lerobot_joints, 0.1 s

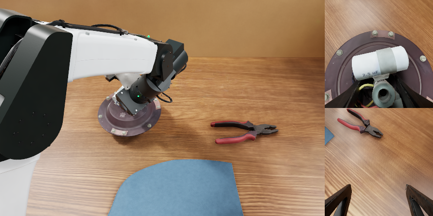R joints -54 94 73 -71 -38 -93, 249 -418 172, 48 38 -79, 61 -79 0, 71. L joints -32 124 94 -53 -38 -82, 424 111 87, 40 48 -78, 79 -62 3, 39. Camera 1 -1 531, 67 3 -74, 3 -100 -1
{"right_j1.pos": -54.4, "right_j2.pos": 94.2, "right_j3.pos": 73.5, "right_j4.pos": -71.3, "right_j5.pos": -38.1, "right_j6.pos": -92.9, "right_grip.pos": 77, "left_j1.pos": -31.6, "left_j2.pos": 124.3, "left_j3.pos": 93.7, "left_j4.pos": -53.0, "left_j5.pos": -38.3, "left_j6.pos": -81.8, "left_grip.pos": 42}

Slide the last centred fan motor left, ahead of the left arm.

{"right_j1.pos": -54.4, "right_j2.pos": 94.2, "right_j3.pos": 73.5, "right_j4.pos": -71.3, "right_j5.pos": -38.1, "right_j6.pos": -92.9, "right_grip.pos": 77, "left_j1.pos": -25.7, "left_j2.pos": 115.2, "left_j3.pos": 87.6, "left_j4.pos": -47.4, "left_j5.pos": -43.0, "left_j6.pos": -74.0, "left_grip.pos": 0}
